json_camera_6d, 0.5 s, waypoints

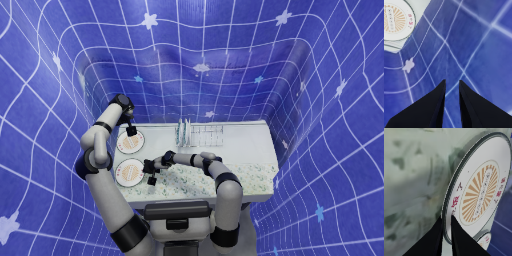R -283 256 1315, -65 42 63, -76 -30 -58, 9. L -373 -22 1063, -62 43 66, -59 30 -75, 16. Camera 1270, 0 -52 -85
{"right": {"position": [-0.283, 0.256, 1.315], "rotation": [0.056, 0.855, -0.515, -0.759, -0.299, -0.579], "gripper": 0.009}, "left": {"position": [-0.373, -0.022, 1.063], "rotation": [0.516, 0.853, -0.071, -0.591, 0.295, -0.751], "gripper": 0.016}}

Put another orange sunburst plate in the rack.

{"right": {"position": [-0.289, 0.237, 1.281], "rotation": [0.058, 0.855, -0.516, -0.758, -0.299, -0.580], "gripper": 0.000}, "left": {"position": [-0.373, -0.022, 1.062], "rotation": [0.516, 0.853, -0.070, -0.591, 0.296, -0.750], "gripper": 0.016}}
